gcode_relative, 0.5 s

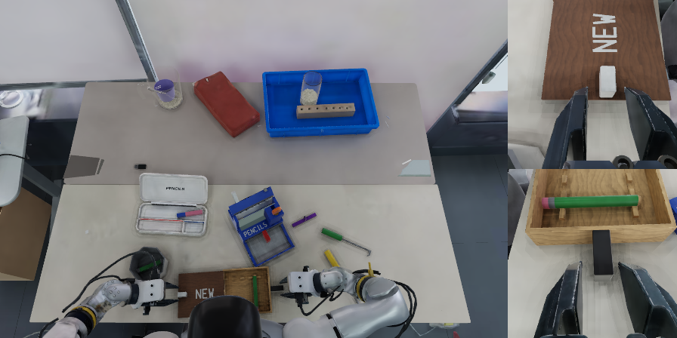R 138 -131 27, -1 79 -62, 100 0 -1, 25. L 141 156 48, 1 -77 -64, -100 -1 0, 26. Camera 36 -45 1039, 42 -3 -91, -7 -100 0

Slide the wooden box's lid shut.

T1 G91 G1 X0.2 Y10.4 Z-8.2 A0.0 B0.0 C0.0 S25.7
T2 G91 G1 X0.4 Y-9.7 Z-8.3 A0.0 B0.0 C0.0 S26.4
